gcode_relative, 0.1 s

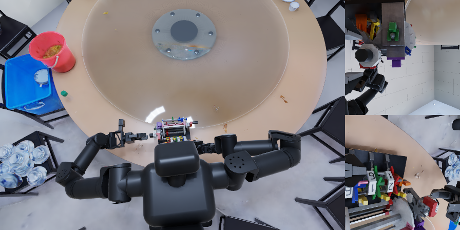R 178 -74 149, 21 67 -71, 96 1 29, 0. L 263 168 181, 3 -100 0, 0 0 100, 55. Camera 10 4 1258, 33 -1 -94, -9 -100 -2

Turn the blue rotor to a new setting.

T1 G91 G1 X2.3 Y0.0 Z-1.2
T2 G91 G1 X0.0 Y0.0 Z0.0 A0.0 B0.0 C0.0 S56.6
